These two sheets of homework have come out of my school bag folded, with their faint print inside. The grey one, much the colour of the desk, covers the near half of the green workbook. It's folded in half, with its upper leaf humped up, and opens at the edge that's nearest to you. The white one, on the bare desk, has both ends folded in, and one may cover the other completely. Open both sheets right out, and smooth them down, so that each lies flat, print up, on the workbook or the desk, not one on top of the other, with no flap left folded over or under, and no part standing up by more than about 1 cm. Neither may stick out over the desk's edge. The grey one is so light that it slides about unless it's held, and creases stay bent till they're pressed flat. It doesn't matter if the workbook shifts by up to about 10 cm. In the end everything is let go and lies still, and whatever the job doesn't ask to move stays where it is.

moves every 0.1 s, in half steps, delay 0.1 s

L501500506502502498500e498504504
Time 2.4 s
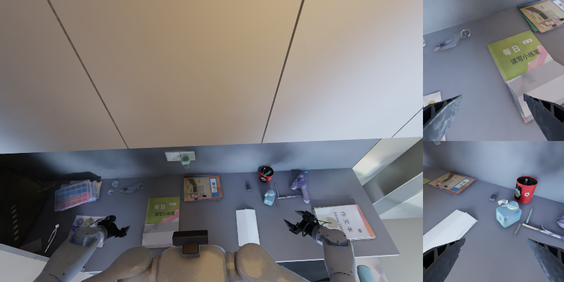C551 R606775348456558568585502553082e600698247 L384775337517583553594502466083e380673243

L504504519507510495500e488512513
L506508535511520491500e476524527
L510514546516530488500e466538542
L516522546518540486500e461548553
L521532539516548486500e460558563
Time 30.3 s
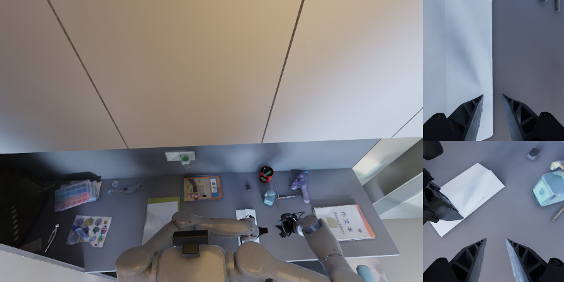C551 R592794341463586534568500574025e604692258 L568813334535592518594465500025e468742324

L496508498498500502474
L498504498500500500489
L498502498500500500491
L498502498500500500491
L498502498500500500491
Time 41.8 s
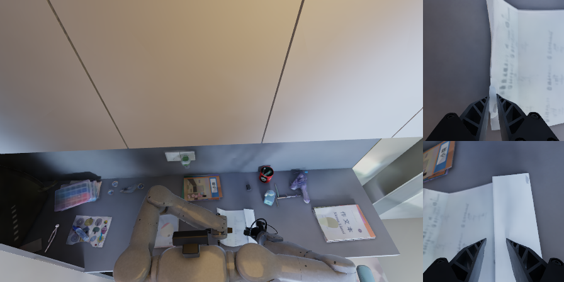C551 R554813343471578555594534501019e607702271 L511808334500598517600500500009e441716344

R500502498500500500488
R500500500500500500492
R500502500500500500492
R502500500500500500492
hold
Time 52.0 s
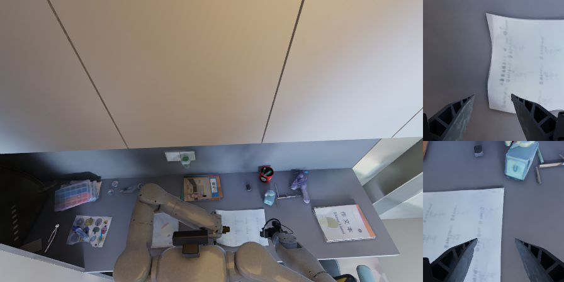C551 R580800338494583556600505502049e600693247 L509801333507598517600493500049e433712345

hold
hold
hold
hold
hold
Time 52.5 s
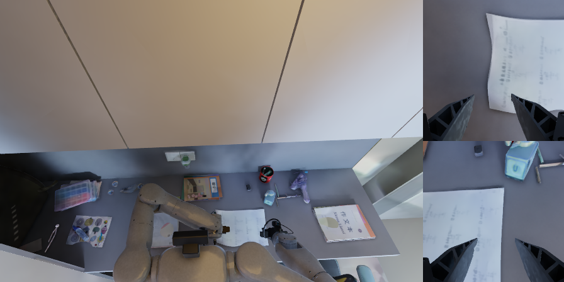C551 R580800338494583556600505502049e600693247 L509801333507598517600493500049e433712345

done
